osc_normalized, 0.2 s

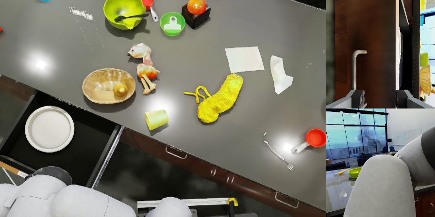R 176 540 -52, 79 -42 -45, 40 -21 89, 36. Camera 146 -22 1004, 31 -2 -95, -8 -100 0

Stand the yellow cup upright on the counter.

[0.086, -0.082, 0.224, 0.097, 0.190, -0.003, 0.01]
